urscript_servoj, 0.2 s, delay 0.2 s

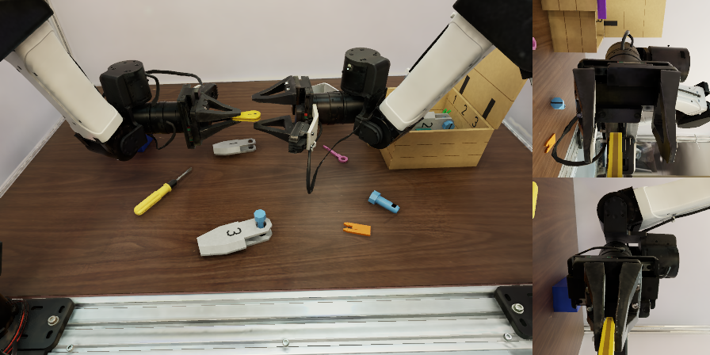R joints 39 126 62 66 -54 -89, 314 26 145, -4 100 1, -2 -1 100, 51. L joints -26 119 47 72 65 -90, 318 75 136, -1 -100 0, 0 0 100, 7. Camera -215 10 454, 75 1 -66, -1 -100 -3
servoj([0.6778, 2.1993, 1.0897, 1.1487, -0.9395, -1.5593]) # right
rq_move(107) # right
servoj([-0.4580, 2.0798, 0.8266, 1.2533, 1.1269, -1.5637]) # left
rq_move(234) # left

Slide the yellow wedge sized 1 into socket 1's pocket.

servoj([0.6859, 2.2258, 1.1035, 1.1389, -0.9224, -1.5487]) # right
rq_move(104) # right
rq_move(255) # left
